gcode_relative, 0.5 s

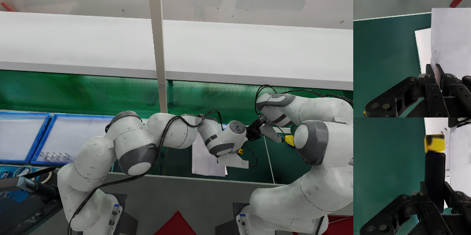R 395 -336 109, -28 52 -80, 9 85 52, 29. L 275 -239 80, -4 -7 -100, 9 99 -8, 9. Camera -129 21 1091, 55 2 -83, 7 -100 2

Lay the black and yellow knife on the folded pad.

T1 G91 G1 X-1.1 Y6.7 Z2.6 A3.1 B-1.0 C2.2 S0.0
T2 G91 G1 X0.3 Y-0.3 Z-0.5 A-0.2 B0.0 C0.0 S0.0
